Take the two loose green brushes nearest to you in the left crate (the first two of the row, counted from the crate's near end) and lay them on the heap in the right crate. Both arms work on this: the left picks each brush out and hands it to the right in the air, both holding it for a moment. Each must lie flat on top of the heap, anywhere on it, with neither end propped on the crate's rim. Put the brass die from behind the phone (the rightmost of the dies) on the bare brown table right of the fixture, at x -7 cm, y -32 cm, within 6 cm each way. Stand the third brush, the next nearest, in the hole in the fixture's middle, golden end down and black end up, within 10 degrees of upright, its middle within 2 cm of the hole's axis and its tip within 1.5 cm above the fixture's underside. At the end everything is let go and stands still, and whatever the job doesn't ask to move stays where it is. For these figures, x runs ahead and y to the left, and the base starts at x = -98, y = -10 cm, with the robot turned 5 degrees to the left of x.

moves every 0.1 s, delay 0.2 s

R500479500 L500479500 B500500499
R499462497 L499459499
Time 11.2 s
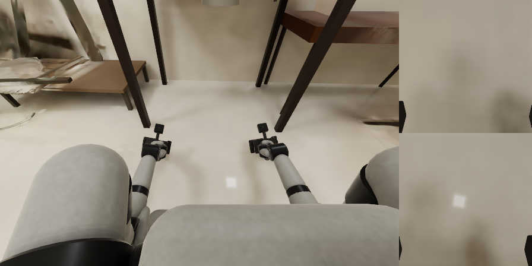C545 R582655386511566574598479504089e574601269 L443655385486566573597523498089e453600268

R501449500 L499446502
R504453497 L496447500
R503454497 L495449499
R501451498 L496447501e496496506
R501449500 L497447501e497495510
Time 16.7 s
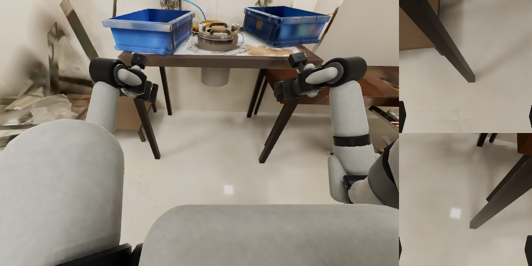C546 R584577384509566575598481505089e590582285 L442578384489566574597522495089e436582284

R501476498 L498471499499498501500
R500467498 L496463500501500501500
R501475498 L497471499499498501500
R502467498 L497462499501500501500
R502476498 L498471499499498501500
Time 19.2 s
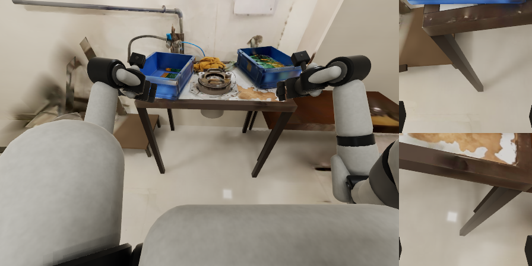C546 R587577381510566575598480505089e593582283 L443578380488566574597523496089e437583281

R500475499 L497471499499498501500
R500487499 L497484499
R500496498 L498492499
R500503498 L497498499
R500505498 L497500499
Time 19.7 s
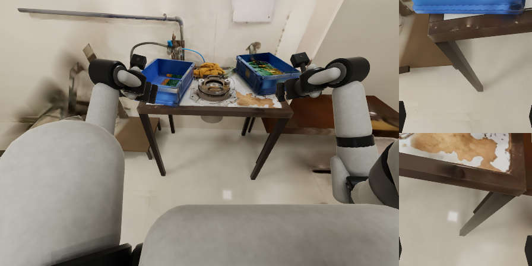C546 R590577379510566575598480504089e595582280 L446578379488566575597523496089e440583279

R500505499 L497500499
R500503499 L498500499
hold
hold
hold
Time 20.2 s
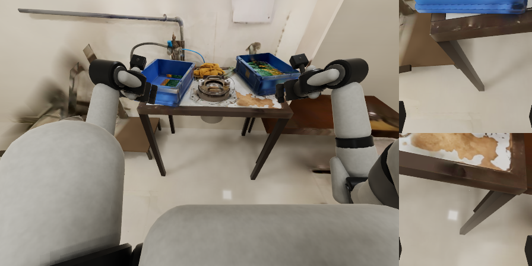C546 R590579379510566574598480505089e596583279 L445579378487566574597523496089e440583279

hold
R495500498499494498460 L501500496497507502460
R490501495498488496460 L502501491493514505460
R489501493498484496460 L502499489492518506474
R489500493498484496474 L503494490493518506495
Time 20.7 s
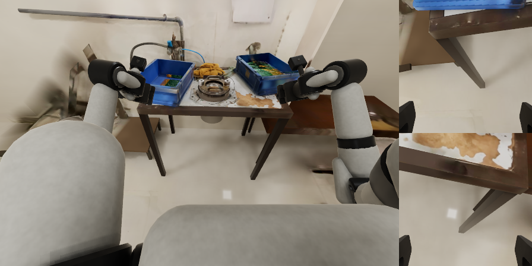C546 R588580378507567574597477512054e599580277 L445582376490570571596526487055e435578277

R489502492496484495490e526474488 L502495489493518506500
R486501491496484496500 L504497488493519506500
R487498492496485495500 L502497486493518506500
R486497492496485495500e524457494 L502497485492518506500
R485495491496485495500e521453496 L502498485492518506500e484439485
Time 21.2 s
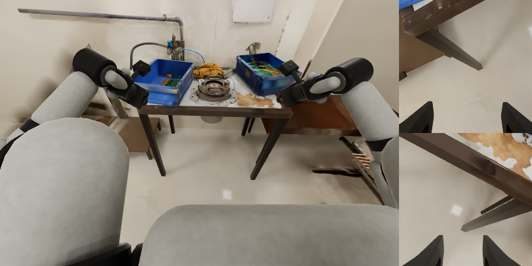C546 R581582374491572569588473539028e612568272 L446582371505578562584530456049e418556269

R486494490495486495500 L501497485493517507500e489443486
R485494491494486494500 L499495483493517507500
R483493491494486494500 L501495483493517507500
R483491491494487494500 L503498480492518506500
R482490491494488494500 L504499479492518505500
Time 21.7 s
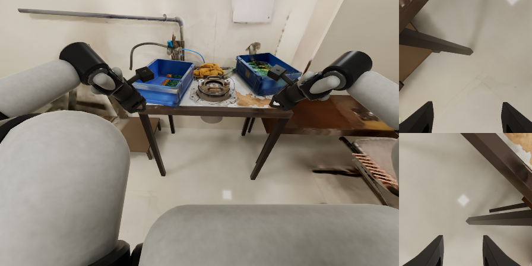C546 R572584368481580556572472564028e618550271 L447583363513587548563530429049e412534262

R479491490493488494500e495465509 L503499477492518506500
R480491491492488494500e493465510 L503500475491517506500
R480487491493489494500 L504502471491517506500
R477486492493489494500 L504502470492518506500
R473490488491489493500 L504502466491518506500
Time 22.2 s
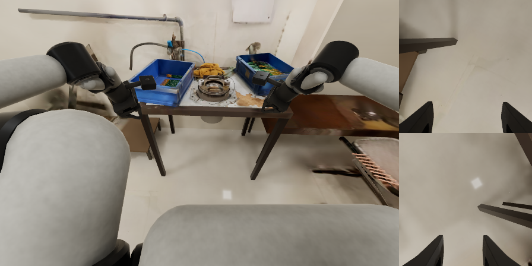C546 R562583362481590540553475581028e616536276 L449584352517594531536523410049e412520256

R474490488490491493500 L502503464491517507500
R474487490491492494500 L503503461491516506500
R475487491492492494500 L503502460492515506500
R481490494495494495500e482476510 L502501470494511505500e507482485
R483491494495495496500e482477509 L502500470495510504500e507486484
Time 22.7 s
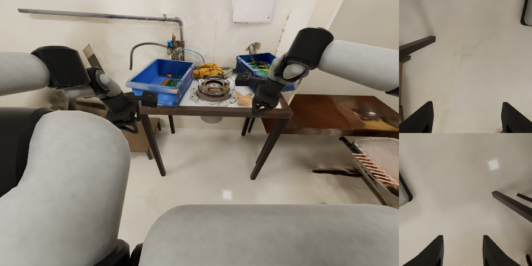C546 R550582355487597520537486592028e608525283 L452586335514598514506513401049e415507249

R483491493494496496500 L507499468495511502500
R479491491493495496500 L506496467496511503500
R485492495496496497500 L501499476497506503500
R490493496497497497500 L505496483498505502500
R491495495496498497500 L506494485499506502500
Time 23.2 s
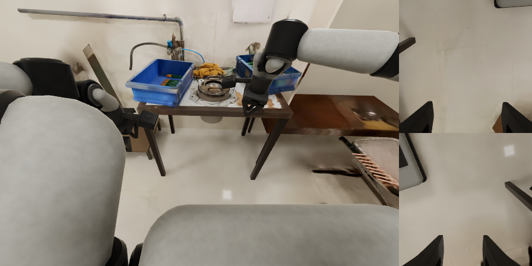C546 R543581351494599509529493596028e600517288 L452589319510599503492504400049e419500241

R490495495496498498500 L507498481498506501500
R491494497497498498500 L505496487499505501500
R494496497498499498500e489485501 L504496489499504501500
R494496498498499499500e490486500 L504498490499504500500
R493494499 L504498490498503500500
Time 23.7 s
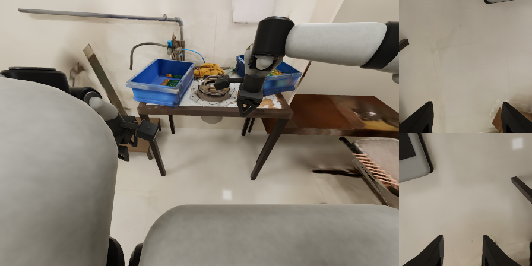C546 R540581349499600503526498596028e595513290 L453589312508600501484502401049e420500235

R493494499499498499500 L503498490498503500500
R494497496498498499500 L503498490498503501500
R494496497498498499500 L503498490499503501500
R496496499 L503497494
R497496500 L503497497
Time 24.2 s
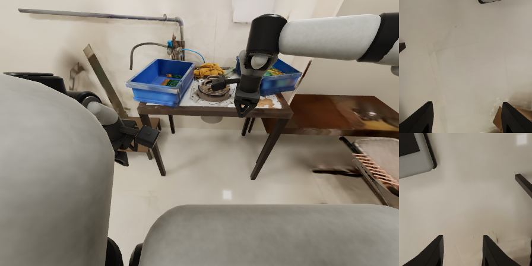C546 R538580348500600501524499597028e592510290 L453589309507600499481501402049e421500233

R498496500e497493498 L502497498
R499497500e497493498 L502498497
R498496500 L502498497
R498496500 L502498497
R498497499 L502499498
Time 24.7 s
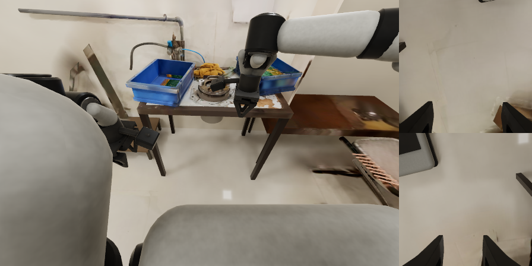C546 R538580348501600500524500597028e591509290 L454589309507600500480501402049e421499232

R499498499 L501499499
R499498499
hold
hold
hold
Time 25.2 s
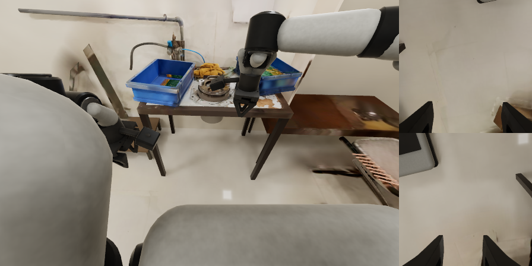C546 R538579348500600500524500597028e591509291 L454589308507600499480500402049e421499232

B505500500
B510500499
B515500499
B518500500
B519500500
B519501500
B519501500
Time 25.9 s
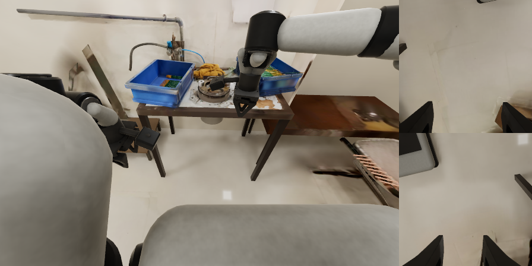C545 R538578356500600500523500597028e591508298 L454588315507600499481500402049e422499239

B519501500
B519501500
B519501500
B519501500
B519501500
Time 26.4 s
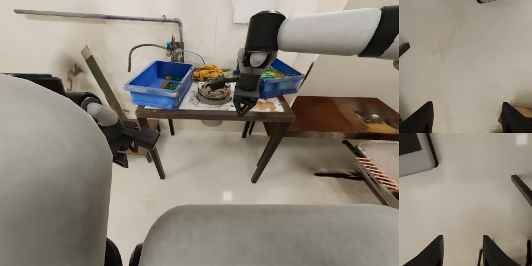C546 R535581351500600500523500597028e588510294 L452590311507600499480500402049e419501235

B519501500
B519501500
B519501500
B519501499
B519501500
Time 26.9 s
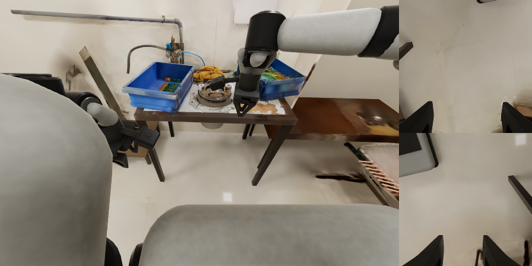C546 R538583351500600500523500597028e592513293 L455593311507600499480500402049e423504234

B519501500
B519501500
B518502500
B518502500
B519502500
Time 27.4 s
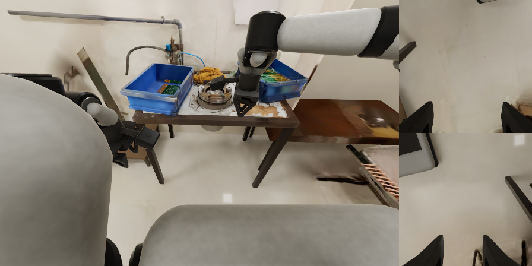C546 R535579352500600500523500597028e588508294 L452588312507600499480500402049e419499236

B519501500
B519501500
B519501500
B519501499
B519501500
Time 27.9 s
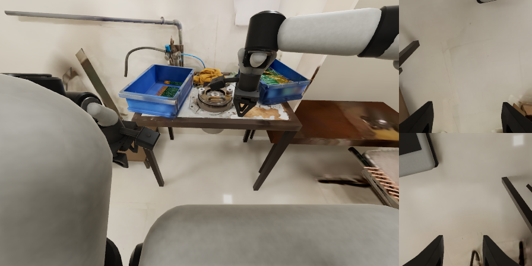C546 R532578352500600500523500597028e586507295 L449587312507600499480500402049e417498235

B519501500
B519501500
B519501500
B519502500
B519502500
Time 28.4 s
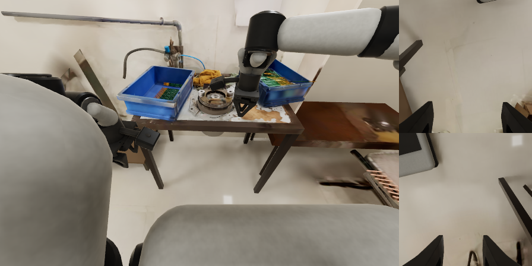C546 R537579353500600500524500597028e589509295 L453589313507600499480500402049e420499237

B519502500
B519501500
B519501500
B519501500
B519501499
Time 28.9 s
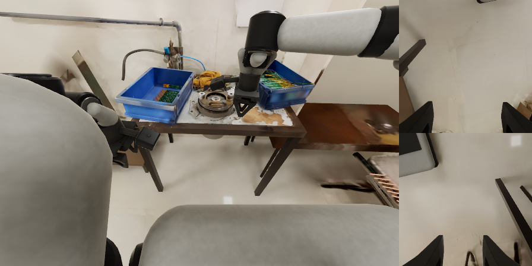C546 R535579354500600500523500597028e588509296 L452589314507600499480500402049e419500238

B519501500
B519501500
B519501500
B518502500
B518502500
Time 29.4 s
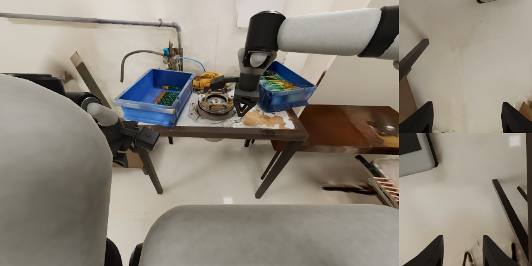C546 R536581350500600500523500597028e589510293 L452590310507600499480500402049e420501233

B518502500
B519501500
B519501500
B519501500
B519501500
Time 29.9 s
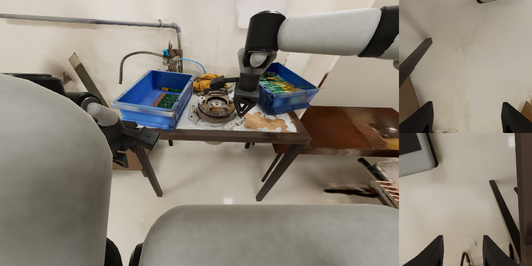C546 R537584357500600500523500597028e590514299 L453594316507600499481500402049e421505240

B519501500
B519501500
B519501500
B519501500
B519502500
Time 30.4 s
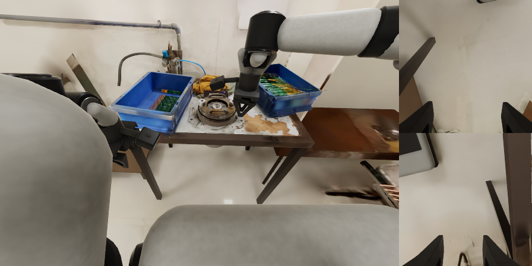C546 R535576352500600500523500597028e588506295 L452586312507600499480500402049e419497236

B519502500
B519502500
B519501499
B519501499
B519501500
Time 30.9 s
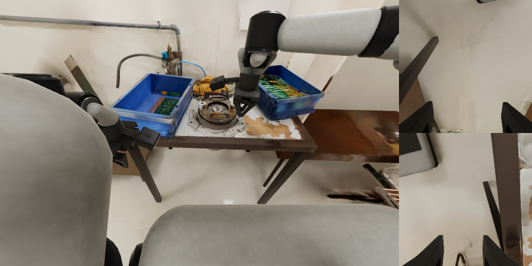C546 R537585354500600500523500597028e591515297 L454595314507600499480500402049e422505237

B519501500
B519501500
B519501500
B519501500
B519502500
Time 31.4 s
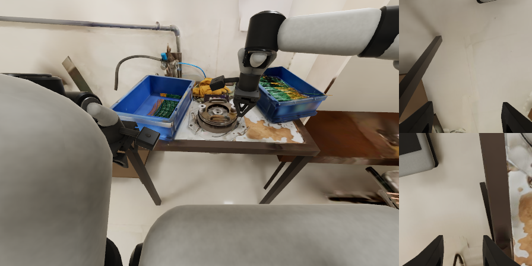C546 R534582352500600500522500597028e588511295 L451591311507600499481500402049e419502234

B519502500
B519502500
B519501500
B519501500
B519501500
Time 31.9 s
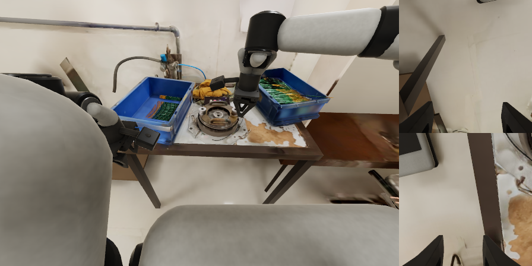C546 R534579351500600500524500597028e587509293 L450589311507600499479500402049e417499235

B519501500
B519501500
B519501500
B519501500
B519501500
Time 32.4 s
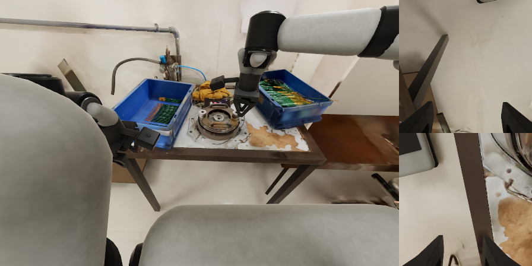C546 R535580355500600500523500597028e588509297 L452589314507600499480500402049e419500238

B519502499
B519502500
B519502500
B519501500
B518501500
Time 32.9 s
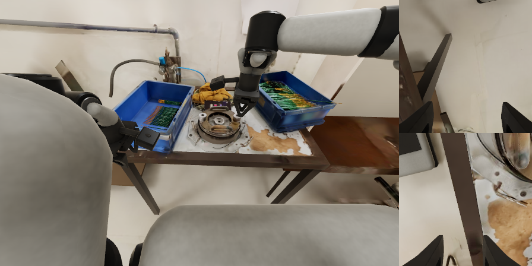C546 R535579354500600500524500597028e588509296 L451589315507600499480500402049e418500238

B518501500
B518501500
B519501500
B519501500
B519501500
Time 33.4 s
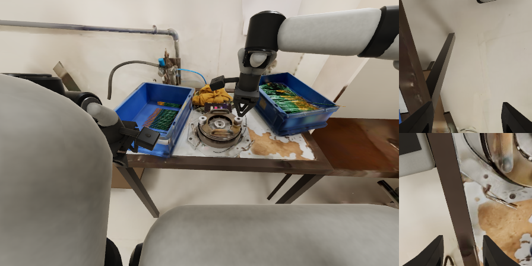C545 R538580350500600500524500597028e591509292 L454589310507600499480500402049e421500234

B519501500
B519502500
B519502499
B519502499
B519501500
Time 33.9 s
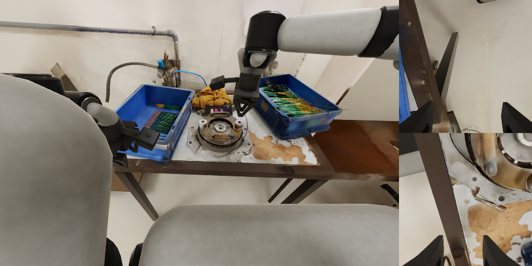C546 R533578350500600500523500597028e587507292 L450587309507600499481500402049e418498233

B519501500
B519501500
B519501500
B519501500
B519501500
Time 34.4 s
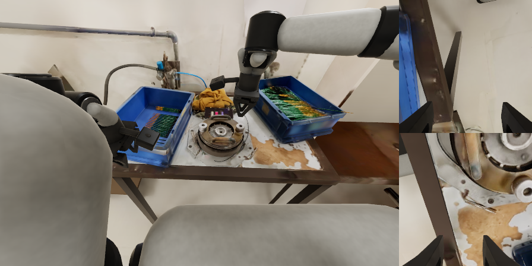C546 R535581352500600500525500597028e587510293 L451590313507600499478500402049e417501237

B519501500
B519501500
B519501500
B519502500
B519502500
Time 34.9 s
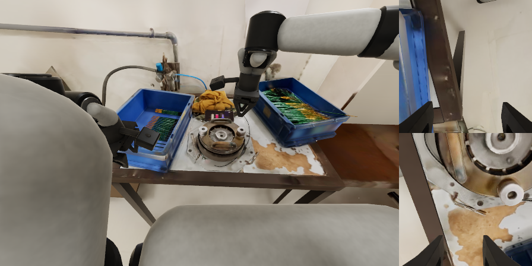C545 R536580352500600500524500597028e589510294 L453590313507600499479500402049e419501237

B519502500
B519501500
B519501500
B519501500
B519501500
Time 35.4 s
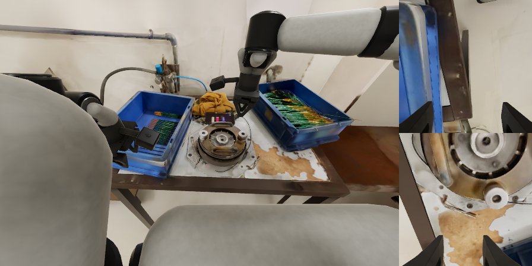C546 R532580347500600500523500597028e586510290 L449590307507600499481500402049e417500230

B519501499
B519501500
B519501500
B519501500
B519502500
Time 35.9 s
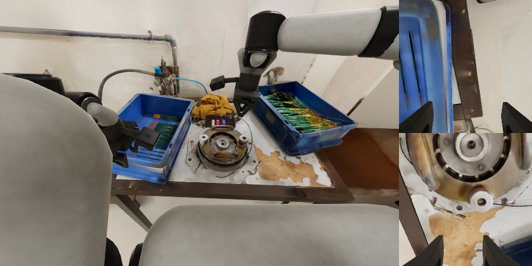C546 R536582352500600500524500597028e589511294 L452591313507600499479500402049e419502237

B519502500
B519502500
B519501500
B519501500
B519501500
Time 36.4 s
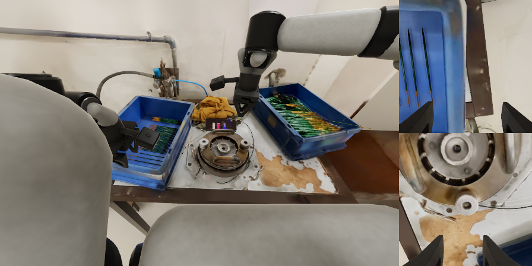C546 R534579351500600500523500597028e587509293 L451589311507600499480500402049e418500235

B519501500
B519501499
B519501500
B519501500
B518501500
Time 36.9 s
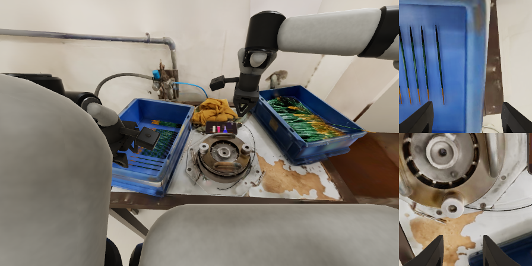C546 R536581351500600500523500597028e589510294 L453590311507600499481500402049e420501234

B518501500
B518501500
B519502500
B519502500
B519502500
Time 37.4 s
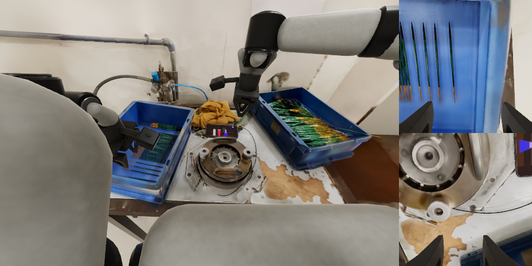C546 R535584350500600500524500597028e588514292 L452594310507600499479500402049e418504234

B519501499
B519501500
B519501500
B519501500
B519501500
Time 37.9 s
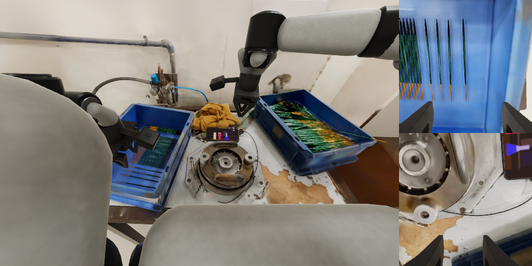C546 R536581350500600500523500597028e589511292 L452591310507600499480500402049e419502234

B519501500
B519501500
B519501500
B519501500
B519502500
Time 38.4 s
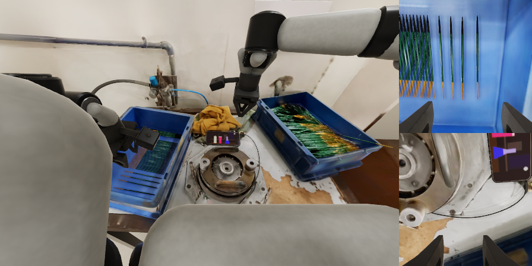C546 R533581351500600500523500597028e586510293 L450590311507600499480500402049e417501234

B514501500
B509501500
hold
hold
hold
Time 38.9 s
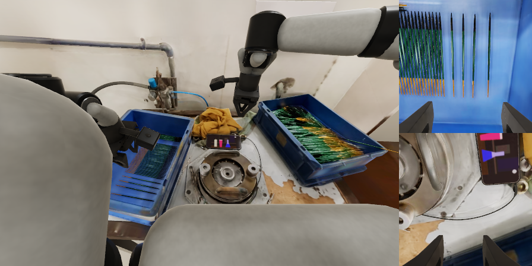C546 R536583350500600500522500597028e590512292 L453592309507600499481500402049e421503232

hold
L491511497497499501465
L482523495495499503465
L479528494495498504478
L482530493495499503500
L483531495495499503500
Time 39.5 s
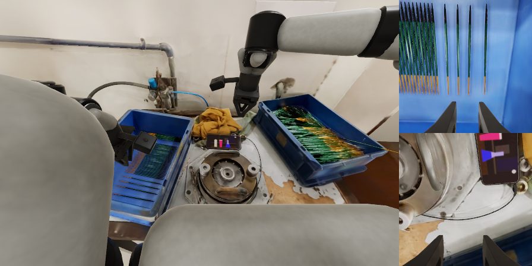C546 R536583350500600500522500597028e590512292 L448599307504600494482495402011e420505235

L483531495496498502500
L489533495497499502500
L491535495497499502500
L495534495
L496532495499499501500
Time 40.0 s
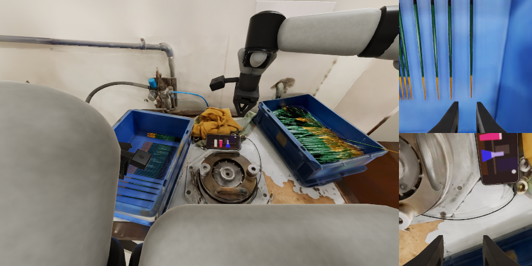C546 R536583350500600500522500597028e590512292 L442614305500599487483488402012e417510241

L497529495
L499525495499500501500
L499519496
L498515498
L498513498
